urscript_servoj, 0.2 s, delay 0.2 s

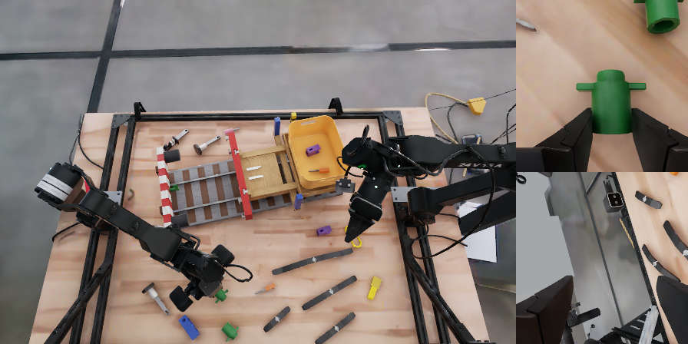R joints -5 61 55 -48 -51 46, -115 -208 255, -74 44 -50, 42 -27 -87, 57. L joints -28 103 54 -13 9 15, -202 119 34, -34 -36 -87, -72 69 0, 25. Camera -315 -10 1017, 43 1 -90, -1 -100 -1
servoj([-0.0891, 1.0582, 0.9682, -0.8435, -0.8939, 0.7953]) # right
rq_move(72) # right
servoj([-0.4800, 1.8004, 0.9408, -0.2321, 0.1534, 0.2563]) # left
rq_move(174) # left

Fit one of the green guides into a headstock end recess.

rq_move(69) # right
servoj([-0.4788, 1.7555, 0.9858, -0.3214, 0.1535, 0.2573]) # left
rq_move(255) # left
